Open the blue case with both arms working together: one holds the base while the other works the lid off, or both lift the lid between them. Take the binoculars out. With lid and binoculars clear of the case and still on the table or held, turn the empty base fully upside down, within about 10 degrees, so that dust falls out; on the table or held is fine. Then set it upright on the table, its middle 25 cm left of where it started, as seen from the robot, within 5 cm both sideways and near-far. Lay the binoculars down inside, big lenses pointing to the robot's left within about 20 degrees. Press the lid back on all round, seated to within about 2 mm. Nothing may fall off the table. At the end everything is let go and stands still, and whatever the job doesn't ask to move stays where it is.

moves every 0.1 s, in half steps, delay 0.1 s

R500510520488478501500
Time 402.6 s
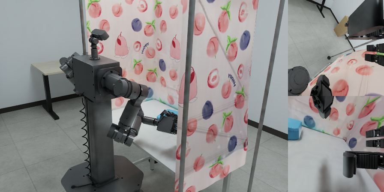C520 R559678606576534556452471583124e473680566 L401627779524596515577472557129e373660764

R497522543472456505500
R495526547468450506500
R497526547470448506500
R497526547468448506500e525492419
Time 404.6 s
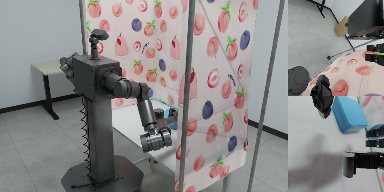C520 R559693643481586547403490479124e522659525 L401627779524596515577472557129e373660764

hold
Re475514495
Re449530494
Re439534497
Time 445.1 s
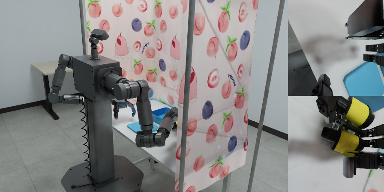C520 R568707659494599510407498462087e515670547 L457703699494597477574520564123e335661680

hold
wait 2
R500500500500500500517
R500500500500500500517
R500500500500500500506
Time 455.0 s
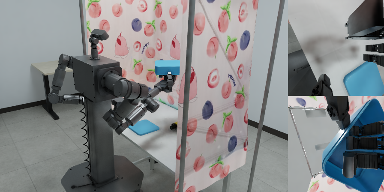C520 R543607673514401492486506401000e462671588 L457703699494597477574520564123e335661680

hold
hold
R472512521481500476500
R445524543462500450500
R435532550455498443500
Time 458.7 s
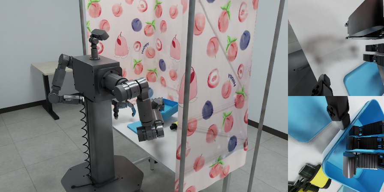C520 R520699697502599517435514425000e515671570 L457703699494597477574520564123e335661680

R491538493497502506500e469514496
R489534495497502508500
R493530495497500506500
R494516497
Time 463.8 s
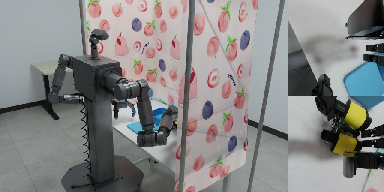C520 R567707660494599510407498464100e517670548 L457703699494597477574520564123e335661680

R500508500500500500490
R500502500500500500490
R498502500500500500492
R500500500500500500489
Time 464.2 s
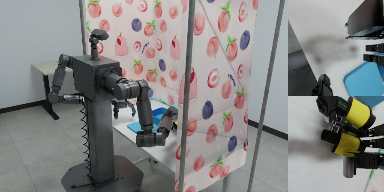C520 R566708660494599510407498464089e516670548 L457703699494597477574520564123e335661680

R500500498500500500493
R498500498500500500481
R500500500500500500481
R500500500500500500481
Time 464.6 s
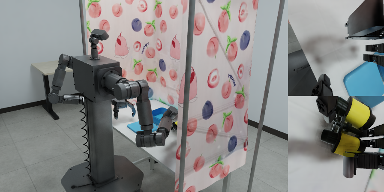C520 R566708660494599510407498464088e516671548 L457703699494597477574520564123e335661680

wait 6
R500484500
R500466500
R500442500
R502426500
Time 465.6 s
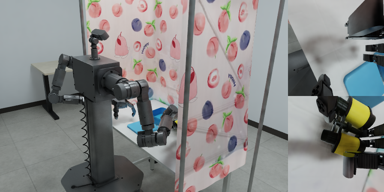C520 R566704659494599509407498464088e518669548 L457703699494597477574520564123e335661680

R497420506
R491422513
R471446542500496500490
R451476566500494500490e509502563
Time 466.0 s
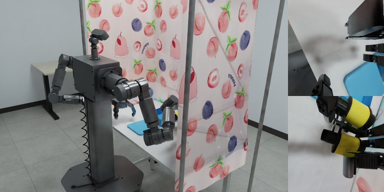C520 R565688662495599509407498464088e526665550 L457703699494597477574520564123e335661680

R441492579500492502490e495510573
R445500579500494500490
R441502579502494500490
R441500581502494500490
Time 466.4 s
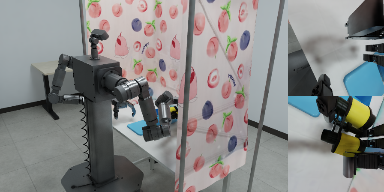C520 R553687678493599508409497459088e524666565 L457703699494597477574520564123e335661680

R441500579500492500490
R441500579500492500490
R443502579500494500490
R443504579500494500490
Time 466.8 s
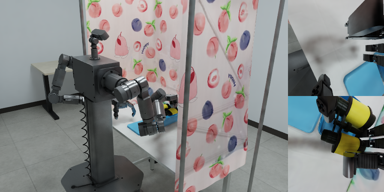C520 R541688694493599507411497455088e518668580 L457703699494597477574520564123e335661680

R465498546
R489496513e485504510
Re490506499
hold
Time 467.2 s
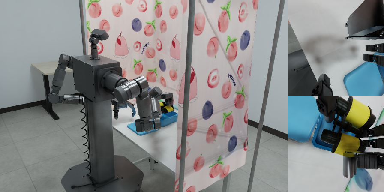C520 R535688703493600507412498453088e513667588 L457703699494597477574520564123e335661680

hold
hold
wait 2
R492524503
R483550506
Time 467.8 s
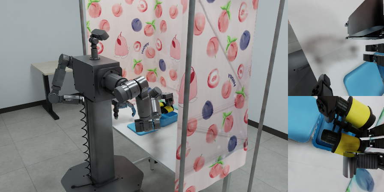C520 R535688703493599508412498453088e512668588 L457703699494597477574520564123e335661680

R488554503
R496546500
R498542500
R500542498
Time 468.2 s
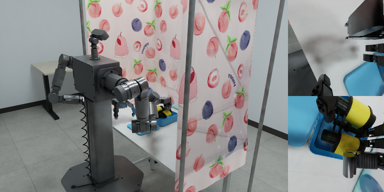C520 R532699704493599508412498452088e507670587 L457703699494597477574520564123e335661680

R500538498
R500534500
R500528500
R500524500
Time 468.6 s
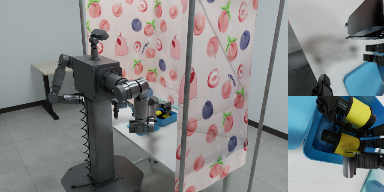C520 R532707704493599508412497452088e503672586 L457703699494597477574520564123e335661680

R500514500e484506498
hold
hold
hold
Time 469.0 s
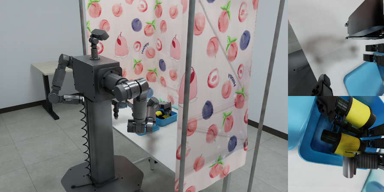C520 R532708704493599509412498452088e501672586 L457703699494597477574520564123e335661680

hold
R500502498500498500514
R502500498
R504500496500500500513
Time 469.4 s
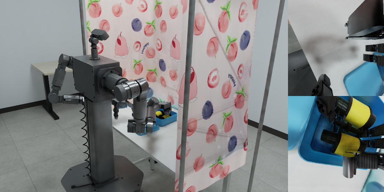C520 R532708704493599509413498452089e502672586 L457703699494597477574520564123e335661680

R504498496
R502478498
R502456500
R500446500502500500506
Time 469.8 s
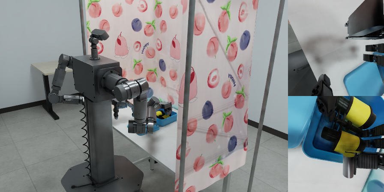C520 R533706703492599508412497452090e503672585 L457703699494597477574520564123e335661680

R496444498500500500506
R486438480500500502526
R477430462500500502525
R480454434500502504514
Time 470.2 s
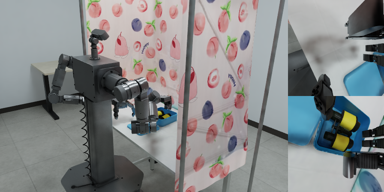C520 R531692700493599509412498453111e506671584 L457703699494597477574520564123e335661680

R485486407501504506506e477530428
R490504394499506506500e466532413
R490508394499508506500
R492508394499506506500
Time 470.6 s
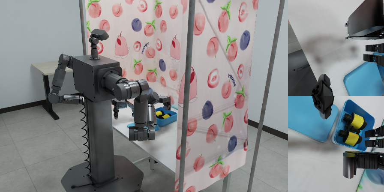C520 R528688681489599509410494456119e503676570 L457703699494597477574520564123e335661680

R492508394501506506500
R490508396501506506500e458506404
R491508392499506506500
R482516401498506504500 L514502500500498500500
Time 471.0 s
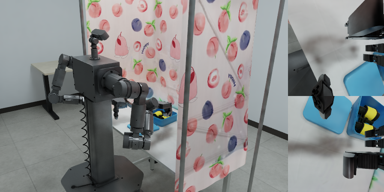C520 R526690658485598510408490461119e496678550 L457703699494597477574520564123e335661680

R475522408498504504500 L526504501500494500500
R462534430 L532502502500494500500
R452544449 L532502502500494500500
R453548457 L532502500500494500500
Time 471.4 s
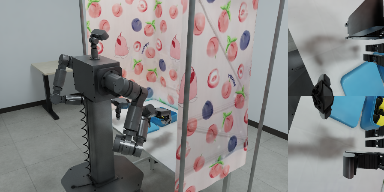C520 R521696641483598510407488464120e484675531 L461705699493597477572521566123e340661677

R445550464e404470455 L532502500500492500500
R470528481e441484481 L518500500
R489508495 L506498499
hold
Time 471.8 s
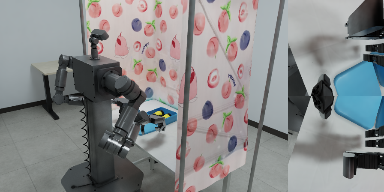C520 R512704635483598508408487464120e468670523 L466705698494597476570521569123e346660674

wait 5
R484508500 L491510489
R466516498500502500500 L481518476
R459520497 L479520472
R459522497 L477524475500502500500
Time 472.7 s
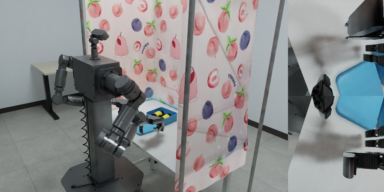C520 R509706635484598509407488465120e462669523 L465707696495597477570520569123e344660675

R466522498 L482522480
R470520500 L488520483
R482516500 L495516491
R494514501 L500514496
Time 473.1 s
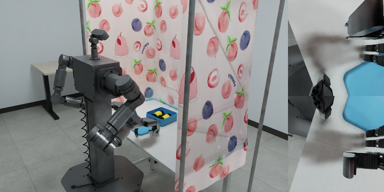C520 R501710635483598509407487464120e452666524 L461711692495597477570520568123e340661677

R500514502 L502512498
R498512502 L502512498
R500506502 L500508498
L498504498
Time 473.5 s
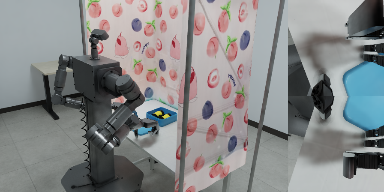C520 R501712636484598510407489464119e450665525 L463712692497597477570518569122e341662678

R498504498 L498504496
R498504498 L498504496
L498504498
L498506498
